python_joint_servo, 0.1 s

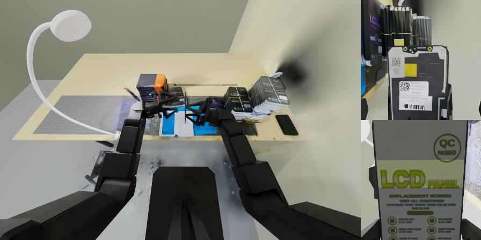R joints -4 7 13 -97 -97 -10 62, 485 -3 164, 25 97 -1, -2 -1 -100, 70. L joints 9 -7 -4 91 98 9 -71, 526 58 169, 26 -97 -1, 0 -1 100, 99. Torso joints 25. Base. Camera 219 26 561, 49 1 -87, 1 -100 -1
right.servo_j([-0.070, 0.116, 0.222, -1.693, -1.699, -0.182, 1.077])
right.gripper.move(0.070)
left.servo_j([0.159, -0.128, -0.072, 1.582, 1.704, 0.160, -1.237])
left.gripper.move(0.099)
torso.move(0.025)
base.move(0.000, 0.000, 0.000)

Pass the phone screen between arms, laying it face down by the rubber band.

right.servo_j([-0.068, 0.114, 0.220, -1.693, -1.699, -0.181, 1.077])
right.gripper.move(0.059)
left.servo_j([0.162, -0.128, -0.073, 1.580, 1.707, 0.160, -1.237])
